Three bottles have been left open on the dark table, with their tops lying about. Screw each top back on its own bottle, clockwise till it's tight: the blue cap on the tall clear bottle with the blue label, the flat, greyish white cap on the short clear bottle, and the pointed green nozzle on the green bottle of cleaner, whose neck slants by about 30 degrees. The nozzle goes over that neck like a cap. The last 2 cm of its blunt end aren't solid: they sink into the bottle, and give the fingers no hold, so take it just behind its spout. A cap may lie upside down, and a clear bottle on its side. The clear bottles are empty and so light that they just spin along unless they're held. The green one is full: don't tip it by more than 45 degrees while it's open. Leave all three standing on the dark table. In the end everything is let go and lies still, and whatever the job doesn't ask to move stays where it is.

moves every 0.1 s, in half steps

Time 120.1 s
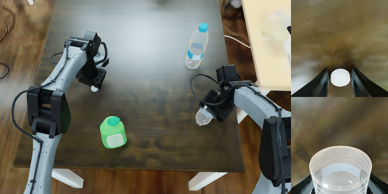C564 R558718344482597516577524441054 L447721371502600500594498466037

L497504488
L497504488
L497504488
L496502484
L494500483
L494502481496500502495
L494504481494500501495
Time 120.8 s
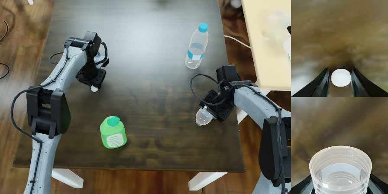C564 R558718344482597516577524441055 L447721371501600501594499466034

R498484500 L493488477494498501489
R494468503500502504500 L495474470494498499489
R450452505493512527500 L516442460495482494489
R408440504488522552500 L533410452499466490489
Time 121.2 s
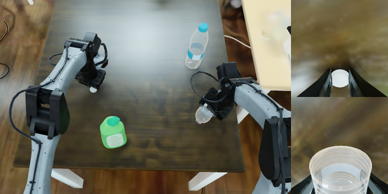C564 R556715345478596516574527439054 L447721369501600499595499469027

R359438499470532578500 L571380452502438480495
R326448489454536596500 L604352454509418471495
R309454487431536600500 L622344452506402463495
R305458485410536600500 L623350444501394458505
